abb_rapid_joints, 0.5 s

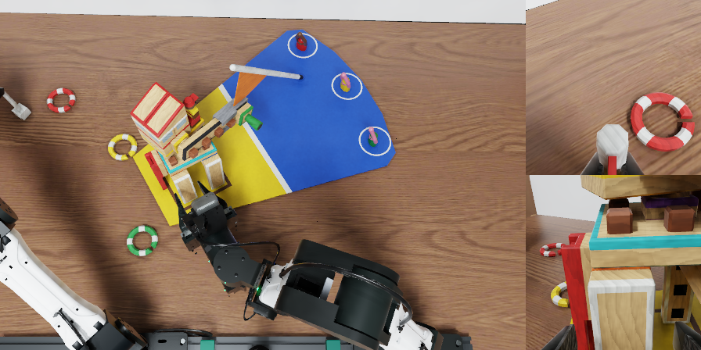R joints 68 124 43 79 36 2, 274 151 113, 86 52 -1, 52 -86 0, 45. L joints 45 148 132 -55 58 67, 486 548 106, 73 -46 -51, -53 -85 2, 8. Camera 15 40 893, 36 -3 -93, 0 -100 3
T_ROB_R: MoveAbsJ [68.3,123.8,43.4,79.4,36.3,1.8], vmax, fine, tool0;
T_ROB_R: g_MoveTo 44.6;
T_ROB_L: MoveAbsJ [44.9,148.3,132.5,-54.9,57.6,66.6], vmax, fine, tool0;
T_ROB_L: g_MoveTo 8.3;

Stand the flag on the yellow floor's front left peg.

T_ROB_R: MoveAbsJ [67.7,121.7,41.0,78.8,35.7,2.9], vmax, fine, tool0;
T_ROB_R: g_MoveTo 45.1;
T_ROB_L: MoveAbsJ [44.9,148.2,133.8,-55.7,57.7,66.6], vmax, fine, tool0;
T_ROB_L: g_MoveTo 0.0;
